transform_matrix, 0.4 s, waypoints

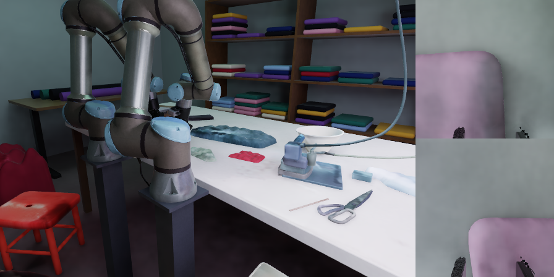R 364 182 36, -4 25 -97, -16 95 26, 44. L 376 371 37, 2 -26 -96, -5 96 -26, 44. Camera -490 -863 432, 69 67 -29, 70 -72 0
right matrix: -0.986 -0.161 -0.043 0.364 -0.166 0.953 0.253 0.182 0.000 0.256 -0.967 0.036; gripper: 0.044
left matrix: -0.999 -0.050 0.018 0.376 -0.053 0.964 -0.262 0.371 -0.004 -0.263 -0.965 0.037; gripper: 0.044

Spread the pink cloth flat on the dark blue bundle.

right matrix: -0.986 -0.159 -0.043 0.363 -0.165 0.954 0.252 0.182 0.001 0.256 -0.967 0.020
left matrix: -0.999 -0.049 0.017 0.376 -0.051 0.964 -0.262 0.371 -0.003 -0.262 -0.965 0.020
